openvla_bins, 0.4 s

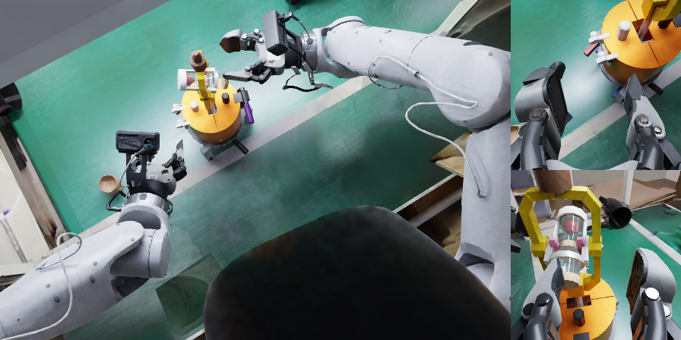R -59 -215 765, -99 10 -3, -10 -97 20, 62. L -181 -50 796, 4 -75 66, 100 4 -1, 51. Camera 1037, 0 -19 -98

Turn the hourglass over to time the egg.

125 133 150 128 128 128 130 128 128 128 128 128 128 106
